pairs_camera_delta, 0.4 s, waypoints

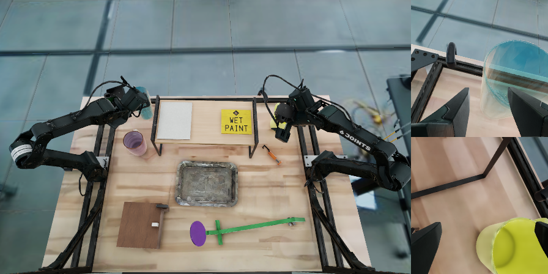R 296 -71 1024, -41 -2 91, 39 -91 16, 81. L -315 -142 1020, -14 -39 91, 96 -29 3, 34. Camera 1038, -1 -42 -91

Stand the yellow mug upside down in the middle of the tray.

R: position x=+37 y=+0 z=+20 rotation rx=-15.4 ry=+6.2 rz=-5.2 | L: position x=+0 y=+0 z=+0 rotation rx=+0.0 ry=-0.1 rz=+0.0 grip=+2
